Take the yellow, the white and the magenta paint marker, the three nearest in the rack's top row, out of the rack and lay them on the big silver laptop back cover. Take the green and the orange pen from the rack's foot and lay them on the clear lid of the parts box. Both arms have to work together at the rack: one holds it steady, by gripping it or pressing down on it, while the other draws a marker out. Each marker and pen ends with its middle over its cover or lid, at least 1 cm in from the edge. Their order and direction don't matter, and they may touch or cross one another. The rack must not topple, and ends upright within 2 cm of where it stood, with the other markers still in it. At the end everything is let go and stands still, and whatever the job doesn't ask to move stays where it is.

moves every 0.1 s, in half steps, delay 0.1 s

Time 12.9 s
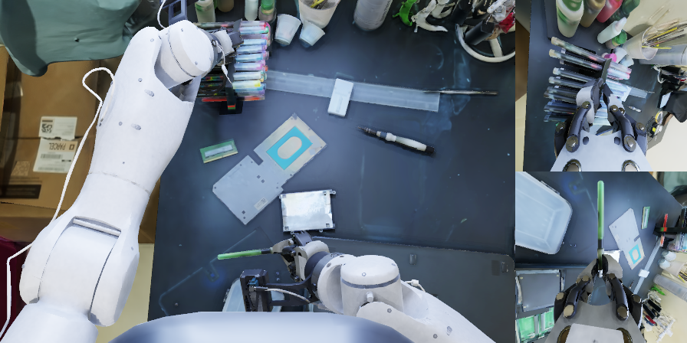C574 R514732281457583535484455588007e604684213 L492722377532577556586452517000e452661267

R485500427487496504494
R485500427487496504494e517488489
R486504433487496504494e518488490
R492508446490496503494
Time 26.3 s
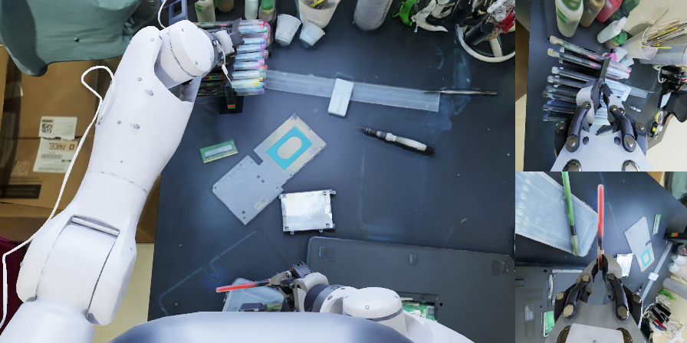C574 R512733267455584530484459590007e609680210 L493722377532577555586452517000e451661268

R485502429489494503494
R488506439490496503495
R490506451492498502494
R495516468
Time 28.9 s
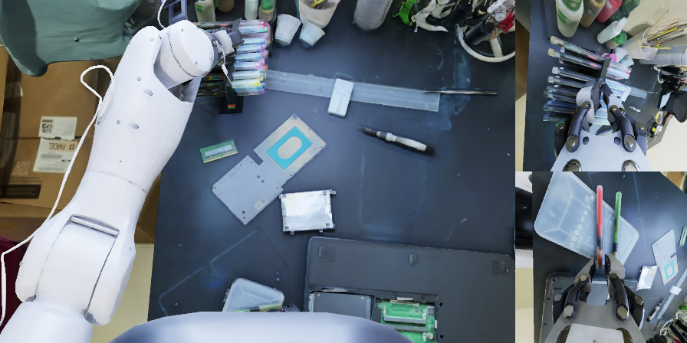C574 R509740253453585522482466592019e609681206 L492722377532577556586452517000e450661268

R499450511502500501500
R501438523504500501500
R495446545510500499500
R492460563515500500500
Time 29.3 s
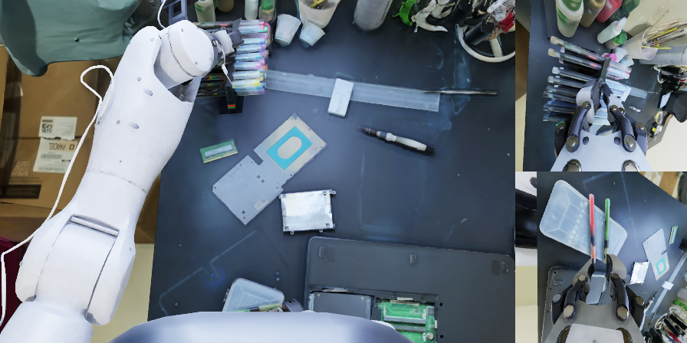C574 R509731257453585525482463591022e609681208 L492722377532577556586452517000e450661268

R488472570515500500500
R491480574515502500500
R489482574515502500500
R491482574515500500500
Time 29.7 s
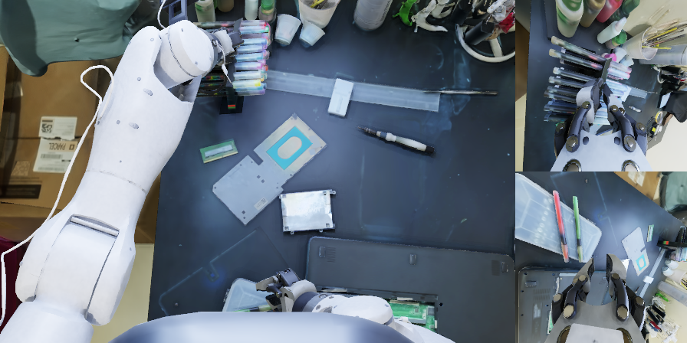C574 R507727270454582534483454587022e605683214 L492722377532577556586452517000e450661268

R489482574515500500500
R491482576514500498500
R489482574513500500500
R489480574515502500500
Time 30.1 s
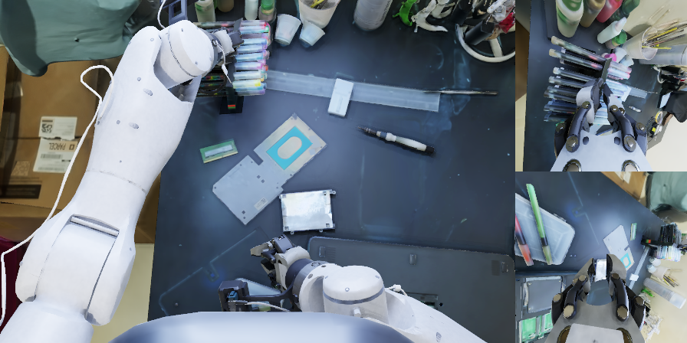C574 R505724285454579541483446583022e601685220 L492722377532577556586452517000e450661268

R491482574514502498500
R488482572513500500500
R490482572515500500500e488488545
R490482572514500498500e488486545
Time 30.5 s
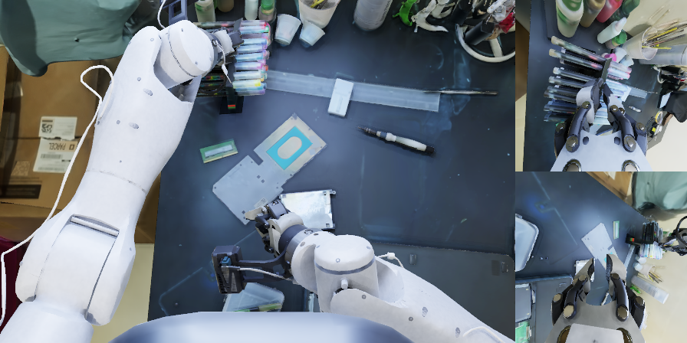C574 R503721300455574550484438577022e597685227 L492722377532577556586452517000e450661268

R490482572514500498500
R490482572514500498500
R490484570512500498500
R488484570513500500500
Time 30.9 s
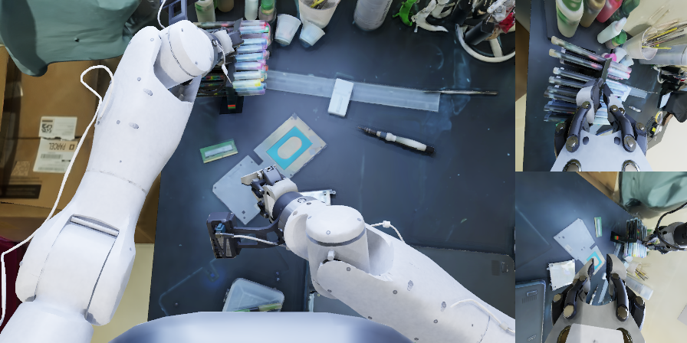C574 R501718314456569557483431570022e593683235 L492722377532577556586452517000e450661268

R490484570515500500500
R490484570512500498500
R490486570512500498500
R490484572514502498500
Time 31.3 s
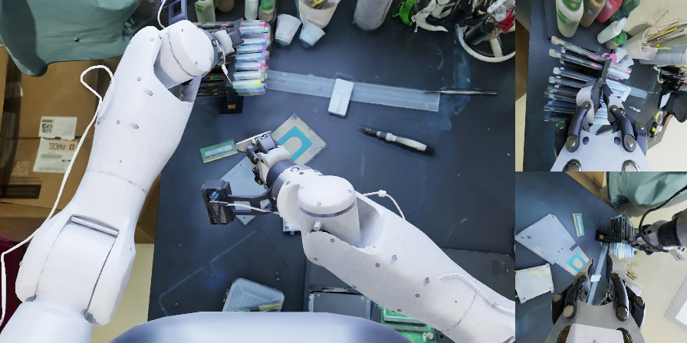C574 R499715329457563564483424563022e589681241 L492722377532577556586452517000e450661268

R493496569510502499500
R494502562508500500500
R498504542
R502508533
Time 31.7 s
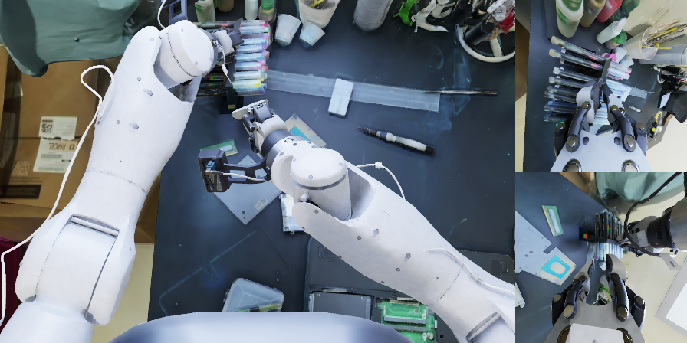C574 R499715341458559569482421558022e585679247 L492722377532577556586452517000e450661268

R501510531502500499500
R505512530
R500510521
R501508518
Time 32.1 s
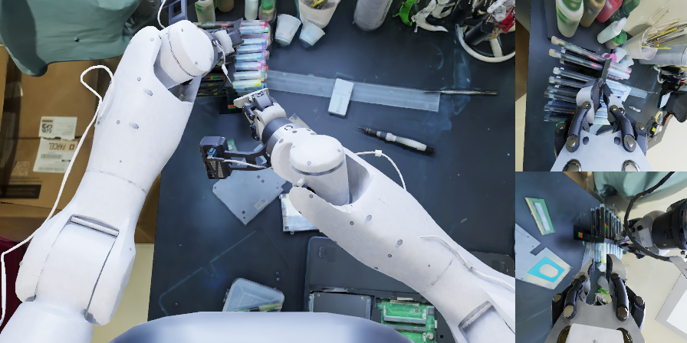C574 R499717346458559569482420557022e583677249 L492722377532577556586452517000e450661268

R500504513
R500504508
R498504509
R502508512
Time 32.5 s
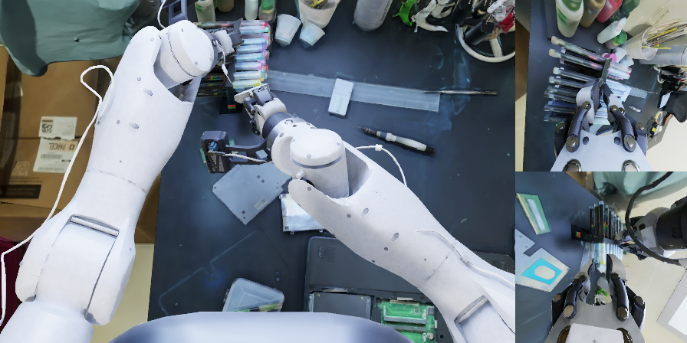C574 R499718349458559569482420557022e581677250 L492722377532577556586452517000e450661268

R502508512501500502500
R501506510
R501504504
hold
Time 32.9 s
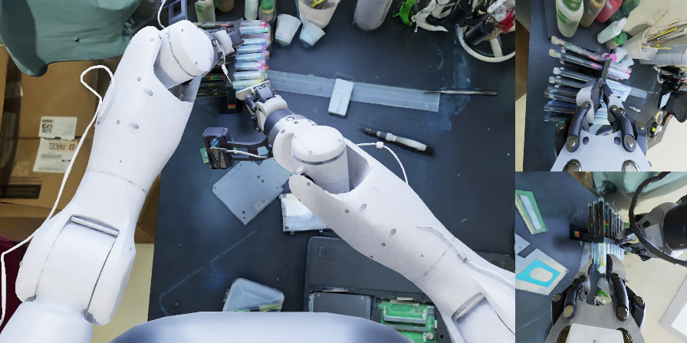C574 R500720351458558570483420557022e581677251 L492722377532577556586452517000e450661268

hold
hold
R499504511500498500500
R499508519
R501506516
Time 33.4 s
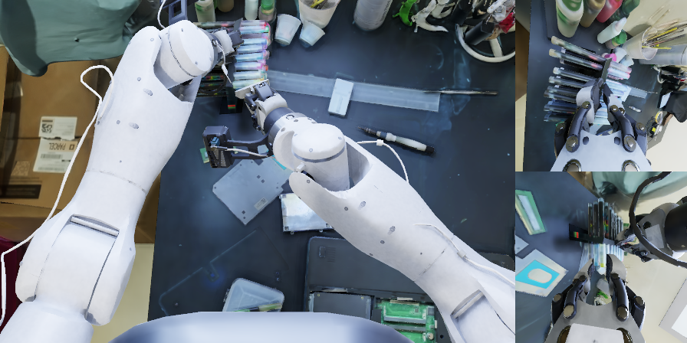C574 R500721352457558569482420557022e580676252 L492722377532577556586452517000e450661268

R500504513499498498500
R499506511
R502506514
R500504508
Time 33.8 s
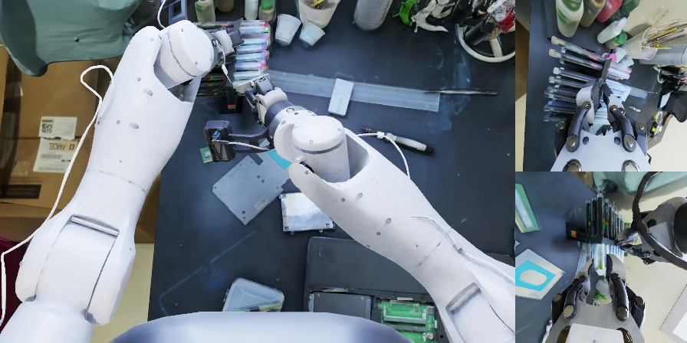C574 R500722355457559569481420557022e579675253 L492722377532577556586452517000e450661268

R500504508
R501506510
R503506510
R501502504500500500479
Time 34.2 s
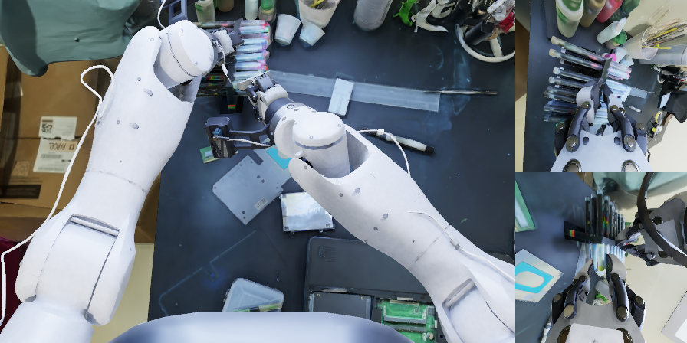C574 R500723357457559569481420557022e578675254 L492722377532577556586452517000e450661268

R498500501500500500479
R498500501500500500489
R498500501500500500493
R500500500500500500493
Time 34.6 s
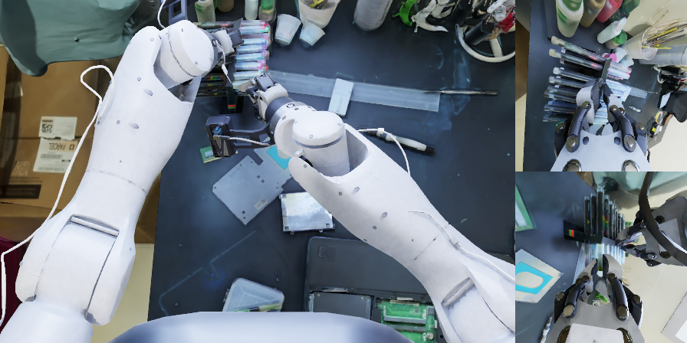C574 R500723357457559569481420557009e577675254 L492722377532577556586452517000e450661267

R500500500500500500493
L497506497
R500502500 L494512493
R513498500 L494512495
R523496499 L494512495
R544492499 L494512495
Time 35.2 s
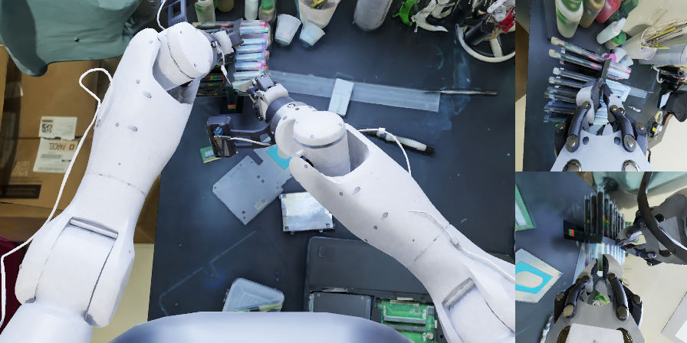C574 R501723357457559569481420556009e579674254 L492722377532576556586452516000e450662267

R556488498 L494512495
R568484498 L494512495
R573484499 L494512495
R577484500 L496512495
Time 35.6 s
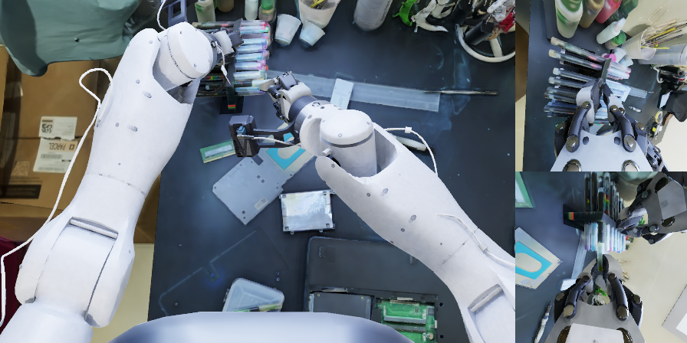C574 R512720356457559569481420556009e587673251 L492722377532576556586452516000e450662267

R577484500 L496512495
R570484490495508504493 L494512495
R561484480492512507493 L494510495
R534486467485518513493 L496512495
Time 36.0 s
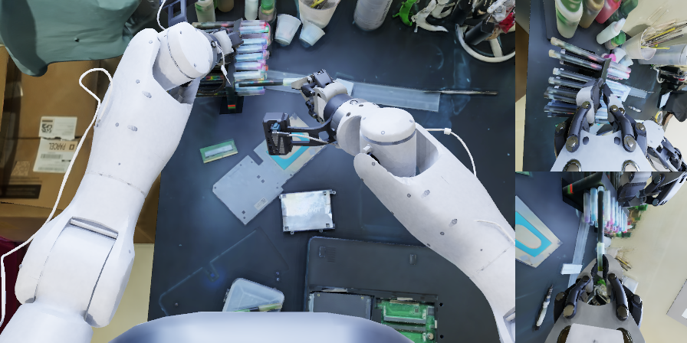C574 R525717354458560568485421560008e595672247 L492722377532576556586452516000e450662267

R515490458480522516493 L496512495
R499496454479522519493 L496508495
R501502456478524517493 L497504497
R507516460478524517493 L499502498
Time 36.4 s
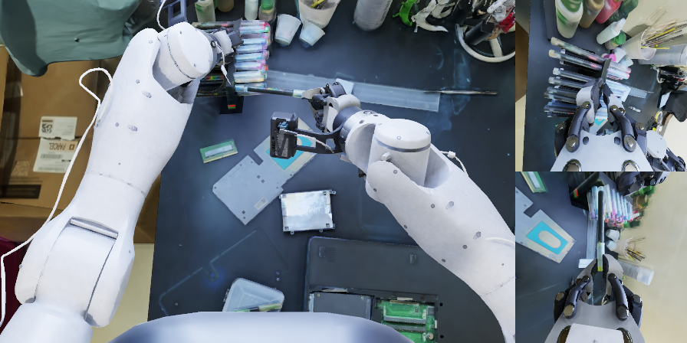C574 R528716345463566566506431572008e598675241 L492722377532576556586452516000e450661267

R506524463479522519493 L500500500
R516540468478524517493
R519548473478524517493
R522558477478522517493
